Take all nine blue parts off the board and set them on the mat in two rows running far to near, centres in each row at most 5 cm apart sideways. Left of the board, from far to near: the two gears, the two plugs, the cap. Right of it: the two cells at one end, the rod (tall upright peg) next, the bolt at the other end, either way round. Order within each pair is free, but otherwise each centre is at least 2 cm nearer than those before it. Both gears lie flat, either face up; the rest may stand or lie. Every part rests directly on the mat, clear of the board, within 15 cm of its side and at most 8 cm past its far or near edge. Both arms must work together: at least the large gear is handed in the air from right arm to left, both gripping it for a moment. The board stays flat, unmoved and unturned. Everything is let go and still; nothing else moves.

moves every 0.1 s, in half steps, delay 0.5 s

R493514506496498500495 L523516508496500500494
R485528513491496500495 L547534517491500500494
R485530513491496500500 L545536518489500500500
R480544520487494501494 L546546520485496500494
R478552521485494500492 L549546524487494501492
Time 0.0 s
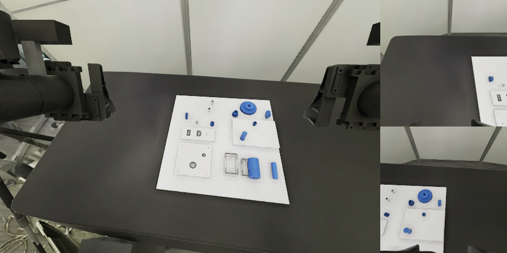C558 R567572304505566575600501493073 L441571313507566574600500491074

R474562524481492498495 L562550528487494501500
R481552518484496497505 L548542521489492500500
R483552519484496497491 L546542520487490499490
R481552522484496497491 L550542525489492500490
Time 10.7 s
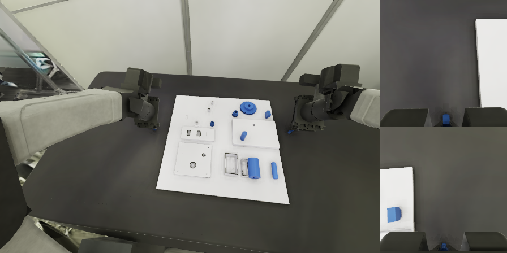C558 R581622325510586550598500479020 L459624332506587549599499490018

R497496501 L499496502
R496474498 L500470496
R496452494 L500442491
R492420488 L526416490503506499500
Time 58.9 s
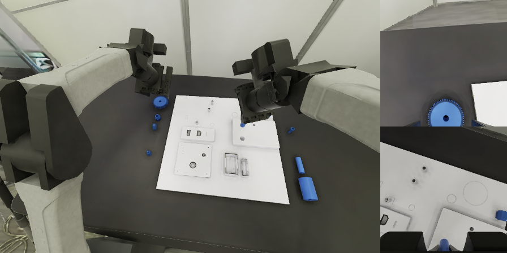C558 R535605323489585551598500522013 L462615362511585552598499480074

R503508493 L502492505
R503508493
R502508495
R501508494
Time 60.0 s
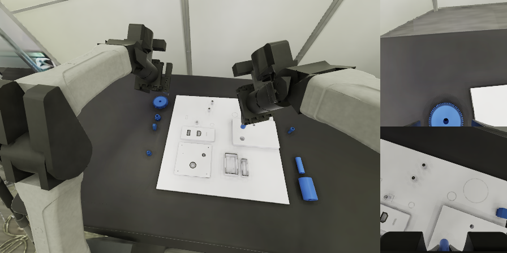C558 R536606322489586550598500522013 L462612364512583554598499480074

R542500490500512500490 L471478457500492500500
R558496487502516501490 L459466434500488500500
R569482491506520501490 L455450430503486499500
R566470494510520502490 L446446434504482500500
R565464496513520501490 L440452434504478500500
R566466494511522500490 L437462430504478502500
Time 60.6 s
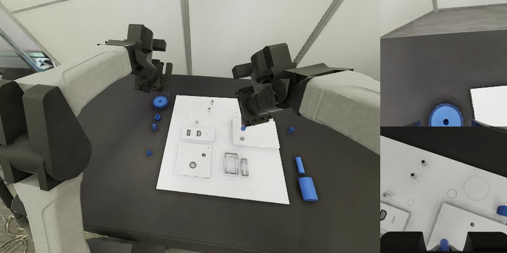C558 R537607321490587548598500521013 L462612363512583554598499480074

R566470494510522502490 L440470428502478501500
R567472492508522501490 L441470426502478501500
R569474491509522500490 L439470425502478501500
R567472492509522500490 L440472428502478501500
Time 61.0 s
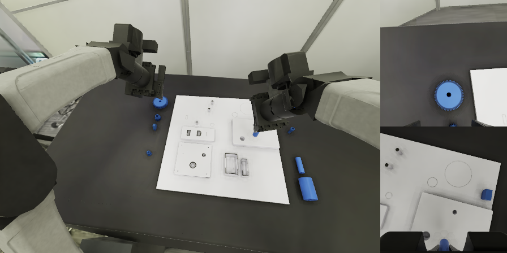C558 R548610317495588546599500511013 L456604351510582556599499485074

R566476490509522500490 L439474425502478501500
R568478491511522500490 L441480421499478502500
R566480490509520500490 L442484419497478501500
R561486492509518500490 L441484421497478501500
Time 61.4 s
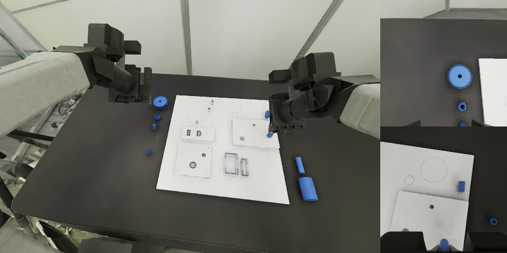C558 R559609315500588547600500500013 L449599340505581558600499492074

R553492495509516500490 L442484419500478500500
R548496495509516500490 L442486419500478500500
R537502497509512500490 L444486418497478501500
R527510499509508500490 L444488418497480501500
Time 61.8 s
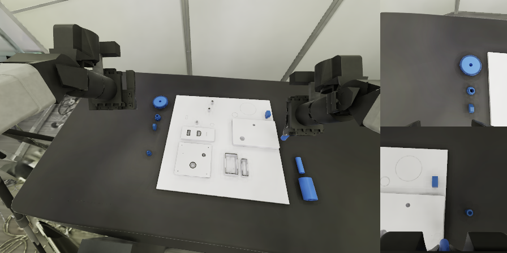C558 R570610313505588546599500489013 L441593329500579561600500501074

R520514500507506499490 L445490421497480501500
R513514499504504500490 L446490419497480501500
R510514502 L448490420497482501500
R505518502 L450492421497484501500
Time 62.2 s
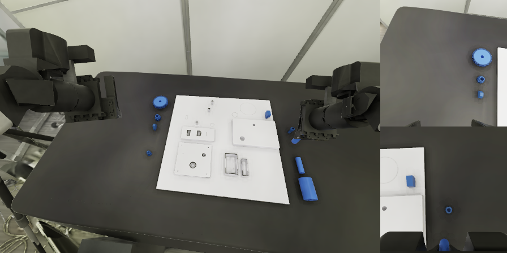C558 R577612311509588547598500482013 L434589319495578562600499508074

R505520502 L450492421498484499500
R504520500 L452494420496486498500
R504518500 L461496430496490498500
R506512501 L483506455
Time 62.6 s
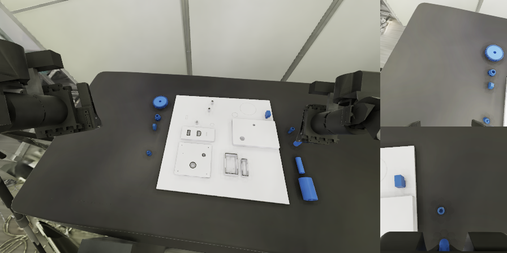C558 R580616311511587548598500479013 L424583306488577563598499520074

R505506502 L497514477495502498500
R505504502 L505522485493502495500
R505502502 L504524486492500494500
R505502502 L504524486492500494500
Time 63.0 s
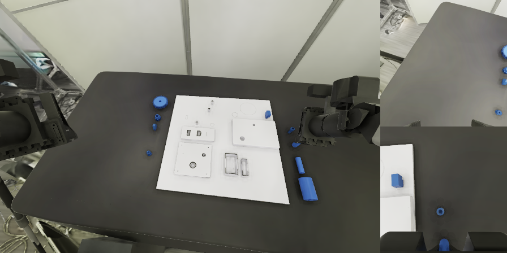C558 R580619311511587549598500479013 L416579295480576562596500530074

R505504502 L504522486493500497500
R504502502502502501520 L502518490495500498500
R502502501500502500520 L502508495
R500500500500502500518
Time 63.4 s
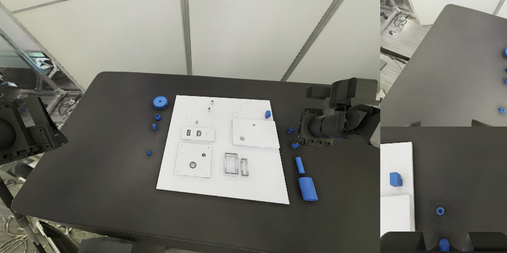C558 R580619311511587549598500479013 L414577293479575563595501530074

hold
hold
hold
R498470495
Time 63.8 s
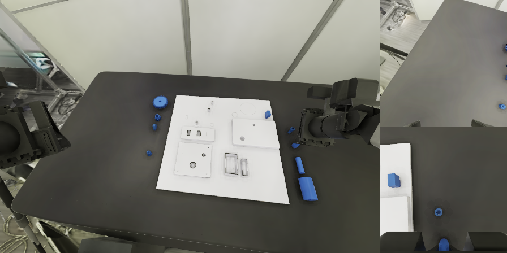C558 R580620311511586549598500478024 L414580291481577561595500530074

R498440490
R499434497
R487408538519496497500
R471396560523492497500
R462398562521490496500
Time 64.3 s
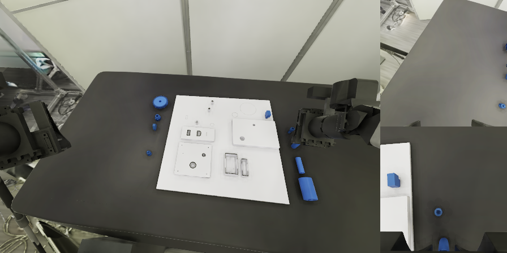C558 R580620310511587548598500478033 L415580291481577560595500530074

R446420572521488496500
R444444578521488498500
R445464574516490498500
R457482562512494499500
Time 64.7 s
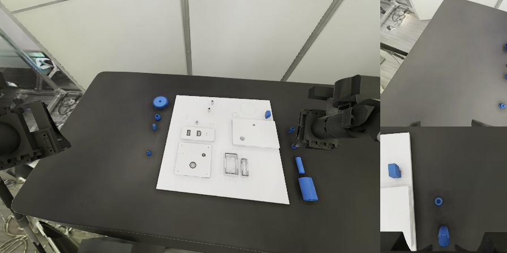C558 R579616308510590544598500479033 L415580291481577561595500530074

R469492554507496499500
R482494551507498499500
R486494551510500498500
R485492544510500498500
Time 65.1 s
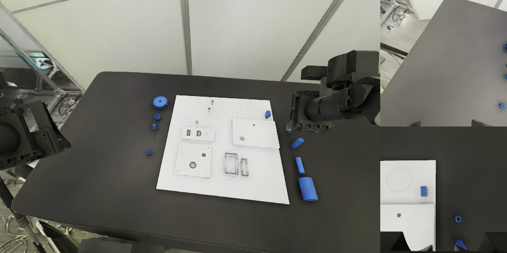C558 R571607318507585551599500487033 L415580291481577560595500530074

R485490539509500500500
R486488536509500500500
R489486535509500500500
R487486534507500499500
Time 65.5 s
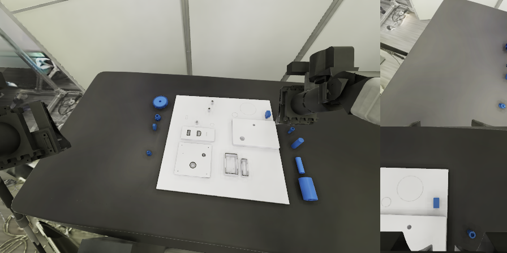C558 R567610325505585553600500490033 L415580291481577560595500530074

R486486536507500499500
R487484534507500499500
R490482528509500500500
R491480525509500500500
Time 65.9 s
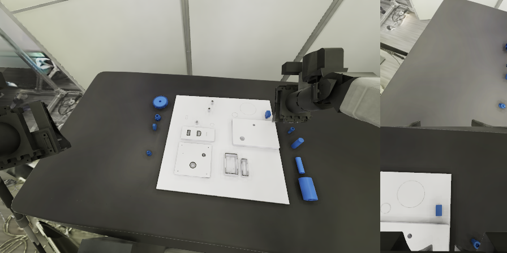C558 R566612328504585553600500491033 L415580291481577560595500530074

R491478520507500499500
R492480518507500499500
R492480518507500499500
R492480518507500499500
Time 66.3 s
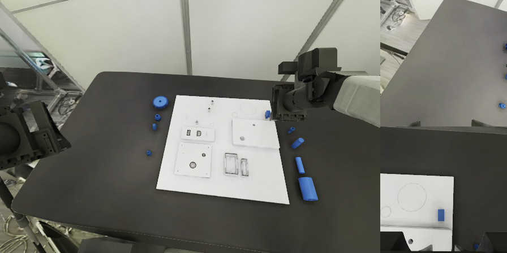C558 R565613330504585553600500492033 L415580291481577560595500530074

R493482516
R495488511
R500496504
hold
hold
